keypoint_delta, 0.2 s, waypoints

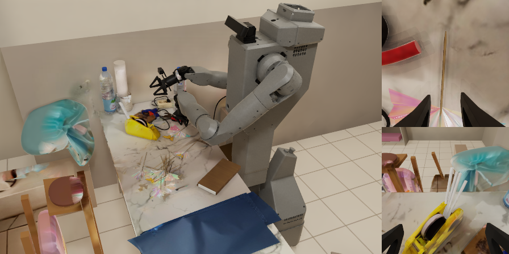R -220 1025 1883, -88 37 -31, -33 0 94, 89. L -43 1264 1876, 8 99 12, 84 0 -54, 33. Camera 1300, 0 56 83, 100 0 0

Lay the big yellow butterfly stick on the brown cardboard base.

R499499501502501499501500499 L500506502496500501504500499
